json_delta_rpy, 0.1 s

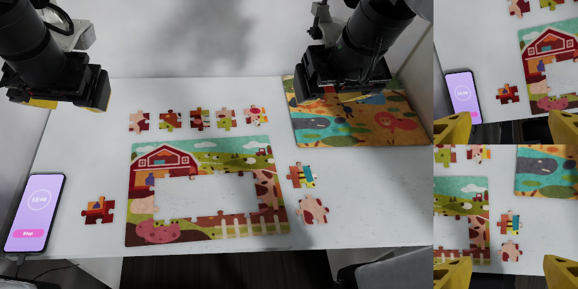R 291 -205 213, 20 1 -98, 8 -100 0, 56. L 277 183 224, 19 -2 -98, -12 -99 -1, 62. Camera -37 -8 571, 56 -4 -83, -5 -100 2

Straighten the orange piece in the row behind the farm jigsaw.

{"left": {"position": {"x": 0.3, "y": 0.1, "z": -4.0}, "rotation": {"roll": 0.1, "pitch": 0.0, "yaw": 0.0}, "grip": 0.66}}
